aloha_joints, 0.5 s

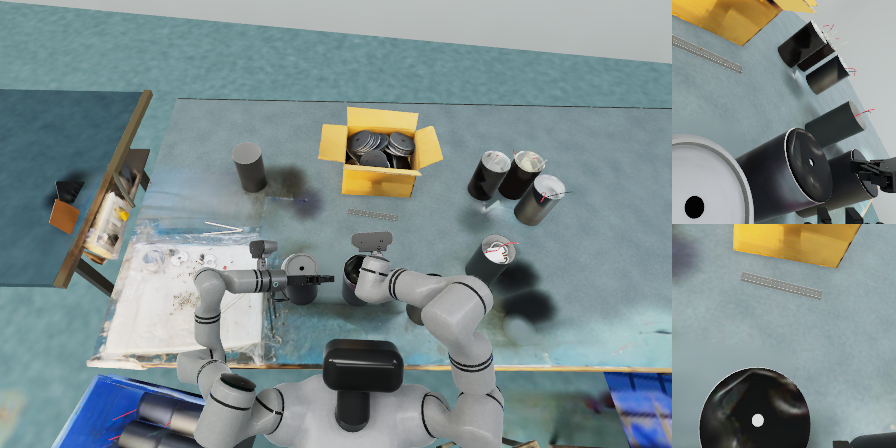R joints -33 -68 -27 -96 -47 -48 250, 366 -100 204, 41 -20 -89, 0 -98 22, 0. L joints -27 -103 65 106 94 96 -201, 343 61 220, 26 -84 -47, -36 -54 76, 18. Camera -82 45 1189, 53 0 -85, 2 -100 2
[-0.473, -1.797, 1.131, 1.854, 1.644, 1.668, -3.500, 0.29, -0.572, -1.192, -0.463, -1.675, -0.828, -0.845, 4.357, 0.00]

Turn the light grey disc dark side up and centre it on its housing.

[-0.263, -1.846, 0.996, 1.716, 1.488, 1.683, -3.360, 0.30, -0.575, -1.336, -0.372, -1.472, -0.831, -0.863, 4.265, 0.00]
